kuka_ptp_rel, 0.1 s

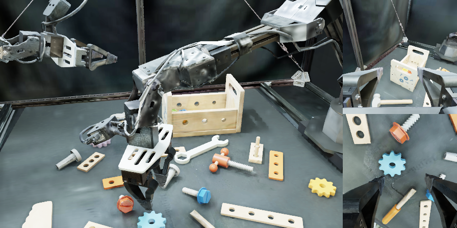R joints 14 41 -29 0 77 45, -131 46 60, -1 -1 -100, 86 -51 0, 61. L joints 25 -23 59 1 -23 -6, 166 112 233, 40 -89 -23, -90 -43 9, 61. Camera -589 108 469, 87 -18 -47, -20 -98 0

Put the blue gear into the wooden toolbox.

R: PTP_REL {A1 0.05, A2 0.45, A3 -0.76, A4 -0.04, A5 0.32, A6 1.25}
L: PTP_REL {A1 0.09, A2 -0.10, A3 -0.18, A4 -0.11, A5 0.01, A6 0.43}
